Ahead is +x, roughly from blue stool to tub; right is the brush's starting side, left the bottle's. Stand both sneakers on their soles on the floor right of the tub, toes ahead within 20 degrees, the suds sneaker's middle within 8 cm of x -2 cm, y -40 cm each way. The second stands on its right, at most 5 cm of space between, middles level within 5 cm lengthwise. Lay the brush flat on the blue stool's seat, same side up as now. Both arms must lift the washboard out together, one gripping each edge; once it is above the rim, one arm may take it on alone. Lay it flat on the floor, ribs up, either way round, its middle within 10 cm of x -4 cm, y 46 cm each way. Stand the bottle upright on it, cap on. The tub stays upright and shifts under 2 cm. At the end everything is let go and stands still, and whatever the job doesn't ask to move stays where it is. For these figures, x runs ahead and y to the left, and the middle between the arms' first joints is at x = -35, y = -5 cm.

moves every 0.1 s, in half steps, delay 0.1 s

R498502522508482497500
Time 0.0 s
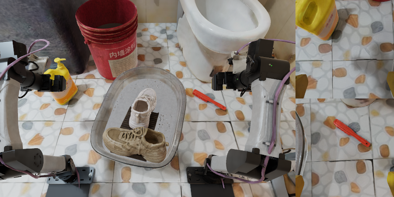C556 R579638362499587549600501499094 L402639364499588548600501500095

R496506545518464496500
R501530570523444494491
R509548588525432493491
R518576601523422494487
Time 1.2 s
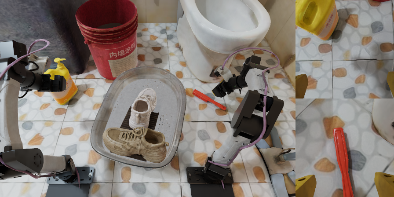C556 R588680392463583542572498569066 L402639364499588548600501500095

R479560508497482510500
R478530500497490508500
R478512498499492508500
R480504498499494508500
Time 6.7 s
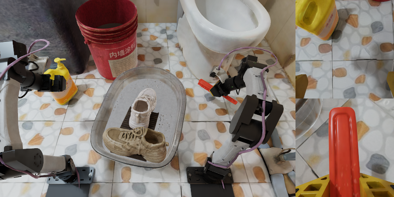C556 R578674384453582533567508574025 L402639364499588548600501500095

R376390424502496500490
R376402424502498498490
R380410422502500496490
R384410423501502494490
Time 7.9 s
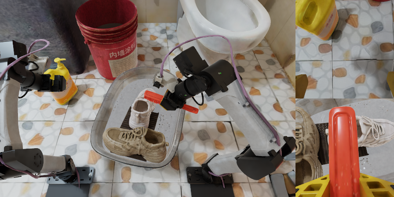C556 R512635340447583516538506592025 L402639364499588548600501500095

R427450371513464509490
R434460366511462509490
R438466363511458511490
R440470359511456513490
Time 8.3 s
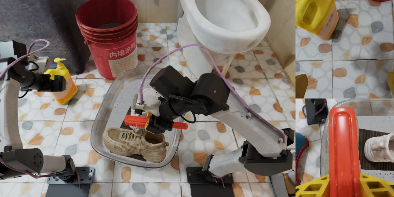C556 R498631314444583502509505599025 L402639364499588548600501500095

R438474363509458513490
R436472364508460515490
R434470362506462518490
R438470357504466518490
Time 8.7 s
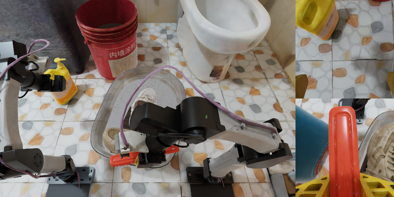C556 R490632288448584485478504598025 L402639364499588548600501500095

R441472355504470518490
R445474355504474518490
R449478354502478516490
R455480352502482516490
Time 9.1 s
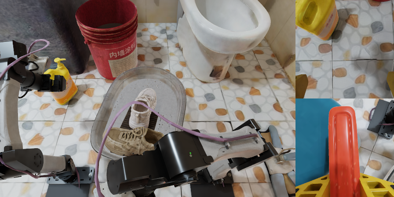C556 R483633260454585474456504590025 L402639364499588548600501500095

R459482349499484514490
R457486354498486516490
R456490362496486517490
R461504407498492516490
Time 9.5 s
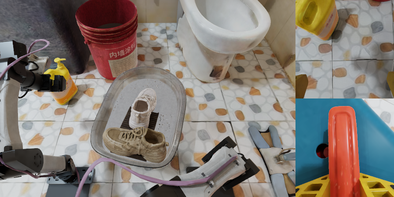C556 R478636233458585467442504582024 L402639364499588548600501500095

R464514445497498514490
R478518484501504510490
R488528501507504505490
R493528509508506501490
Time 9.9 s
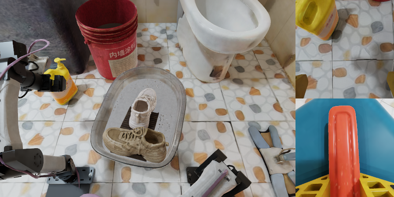C556 R475639223458583463438504579024 L402639364499588548600501500095

R493526509508504499490
R499522512512504495521
R504518518515504492521
R499506512512504495533
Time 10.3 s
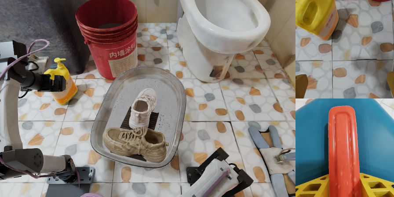C556 R475640223458583463438504579035 L402639364499588548600501500095

R491494509508506501516
R491494509506506503508
R491496511506506503500
R493496511507506505500
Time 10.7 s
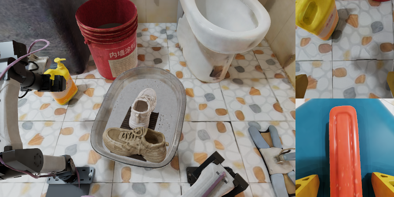C556 R475640222460584464438504579059 L402639364499588548600501500095

R493496511505506506500
R493496511505506506500
R493496511505506506500
R495496509505504506500
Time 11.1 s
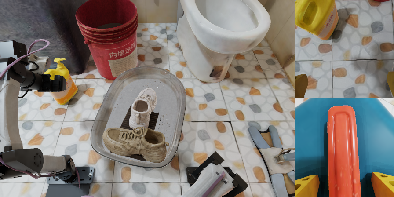C556 R475640223459585466439503579059 L402639364499588548600501500095

R494494505
R498494502
R500494498
R500494498
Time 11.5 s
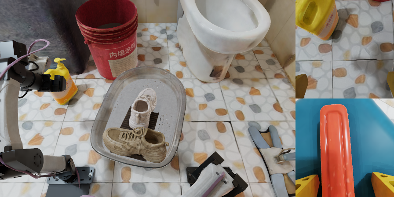C556 R474640224458585468441500580059 L402639364499588548600501500095

R500494498
R500494498
R500494498
R500494498
R500494498
R500494498
R500494498
R500494498
R500496498
R500496498
R500496498
R502496500
R502496500
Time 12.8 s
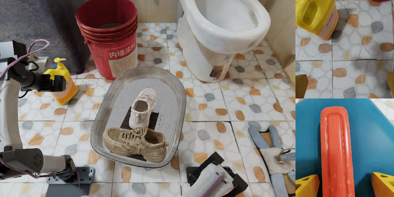C556 R474640224457584468441500580059 L402639364499588548600501500095

hold
R519490514504500496535
R537482526507500489535
R536450539500506498518
R528430543495510507500
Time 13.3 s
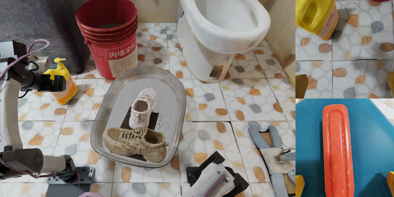C556 R475638225457585468440500580093 L402639364499588548600501500095

R510452583495528509500
R498458625493544513500
R499476671493560511500
R496482685493568513500
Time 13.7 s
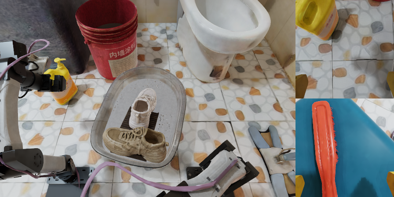C556 R479630234453583470446500584094 L402639364499588548600501500095

R502496685495572511500
R506508680497576506500
R512516678498580502500
R520516681498586500500
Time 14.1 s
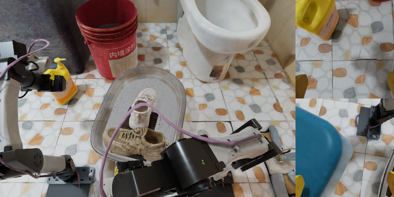C556 R482629268441580490484500599094 L402639364499588548600501500095

R528516680498592500500
R536516681498596498500
R542518679498602498500
R548522676498604496500
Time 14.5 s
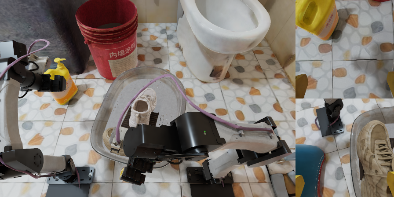C556 R486630296442580517530502595094 L402639364499588548600501500095

R549530670491608495500
R547534666488610497500
R536546657482612498500
R523556648478610498500
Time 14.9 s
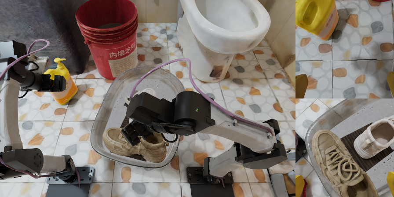C556 R492633323457581541575506566094 L402639364499588548600501500095

R516562637474610501500
R515564629472610503500
R510566618472604503500
R507568608472596503500
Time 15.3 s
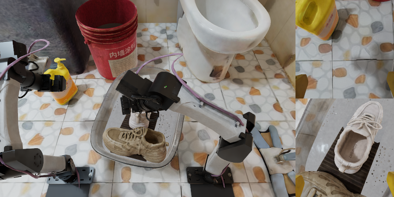C556 R493642345481587546598513516094 L402639364499588548600501500095

R503556588480570500500
R501544568486546497500
R508528535491524495500
R512516515493514495500
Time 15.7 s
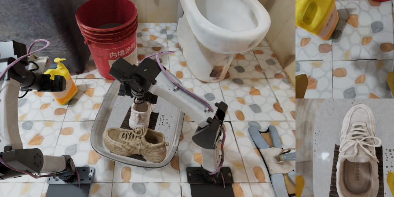C556 R490649360493590543597516482094 L402639364499588548600501500095

R516514502493508493500
R514514503495508492500
R514514503495506492500
R515514505495506492500
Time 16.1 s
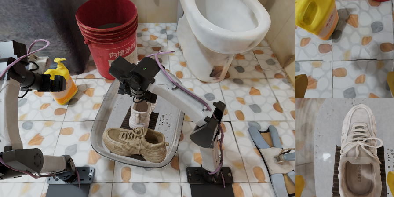C556 R490649360494590543597516480094 L402639364499588548600501500095

R513514505495506492500
R509512505497504494500
R504508502
hold
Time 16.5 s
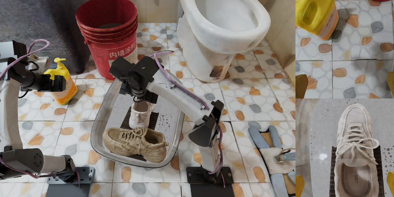C556 R491651361497591541597513478094 L402639364499588548600501500095

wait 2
R501514494494502499500
R501526488486504501500
R500544484476504500500
R500556482470502499500
R498568482464498498500
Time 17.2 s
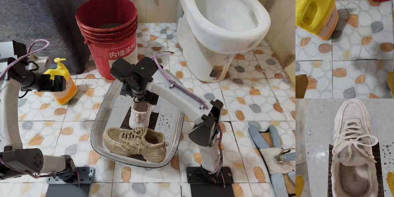C556 R492654360498593536596512475094 L402639364499588548600501500095

R496578480459496496500
R496582480459494496500
R496580482459494496500
R499568488467494495500
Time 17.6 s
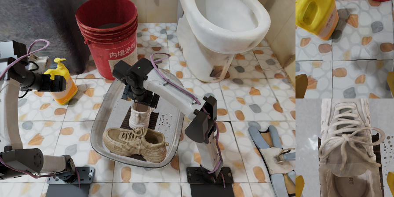C556 R493665359501598520596504472094 L402639364499588548600501500095

R500556496475496494500
R499536494484496498500
R499522492490496499500
R499510492492496501500
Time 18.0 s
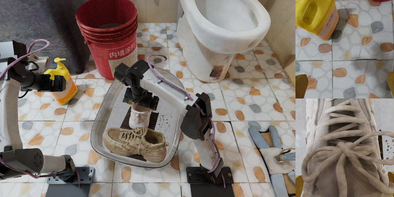C556 R493672360504599509596499471094 L402639364499588548600501500095

R497506492494496501500
R497506494494496503500
R497506494494496501500
R498506496
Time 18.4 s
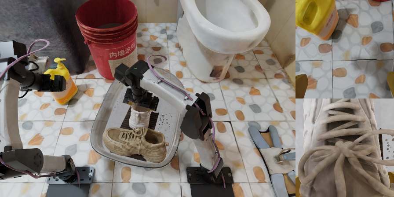C556 R493673359504600508596499471094 L402639364499588548600501500095

R498504496
R500504498
hold
hold
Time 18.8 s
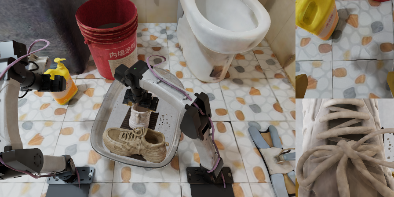C556 R493674359504600506596498473094 L402639364499588548600501500095

hold
hold
hold
hold
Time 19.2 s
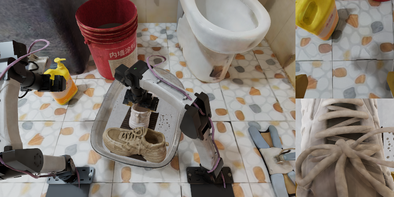C556 R493674358504600506596498473094 L402639364499588548600501500095

hold
R498498502502500502460
R498498502502500502460
R498498502502500502460
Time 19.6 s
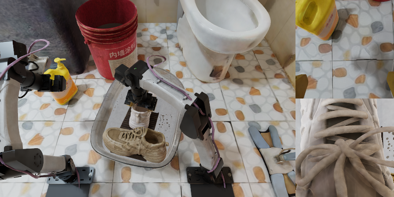C556 R493674358504600506596498473078 L402639364499588548600501500095

R498498502502500502460
R498498502502500502460
R498498502502500502460
R508464519522500498490
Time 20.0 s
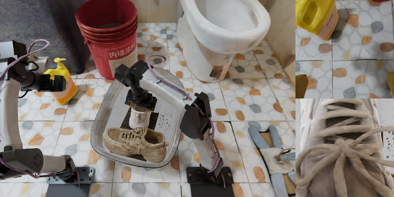C556 R493674358504600506596498473076 L402639364499588548600501500095

R516430539542500494490
R527384550565494491490
R533340553586490491490
R550314539586482495490
R565296528582476498490
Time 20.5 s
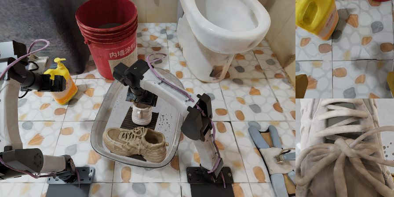C556 R495669363510597521597496475076 L402639364499588548600501500095

R599334522561472504490
R621384520541472504490
R645434520526472501490
R647456524520472502490
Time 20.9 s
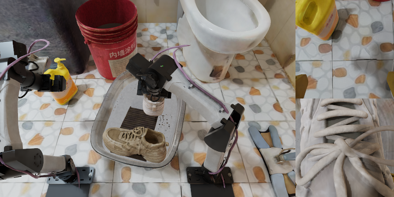C556 R507648363503589545599502489076 L402639364499588548600501500095

R637462519520468504490
R626456518523462508490
R623448524527460507490
R624446530531458507490
